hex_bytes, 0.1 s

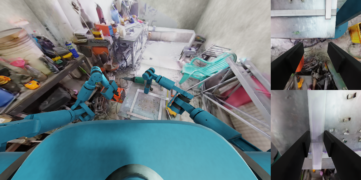R 127 698 483, -1 100 0, -34 0 -94, 26. L -177 602 355, 24 97 -9, -31 -1 -95, 47. Base. Camera 755, 0 81 59, 100 0 0

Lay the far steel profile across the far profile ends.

7AF7E782E80180B7C7FFF800800800800800800575800800805
